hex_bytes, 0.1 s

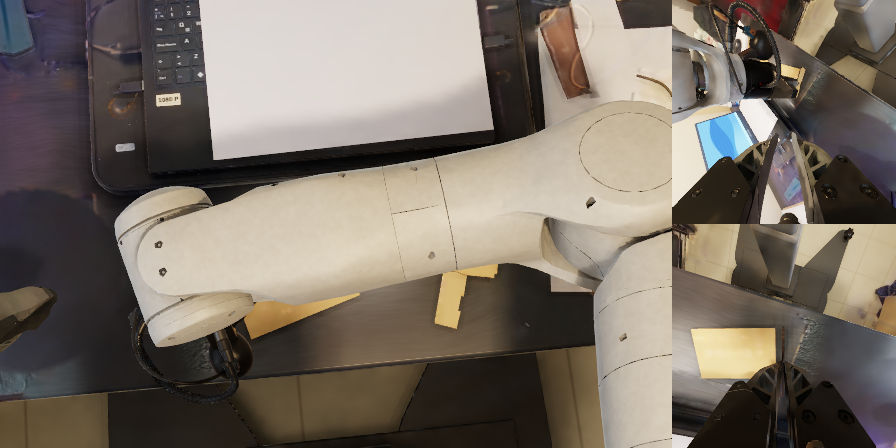R -112 909 97, 0 100 0, -93 0 -37, 3. L -242 748 84, 53 71 47, -53 71 -47, 22. Camera 951, 0 98 20, 100 0 0

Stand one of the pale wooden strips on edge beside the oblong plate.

7EA7F883C8077F17FDFFF800800800800800800BBF
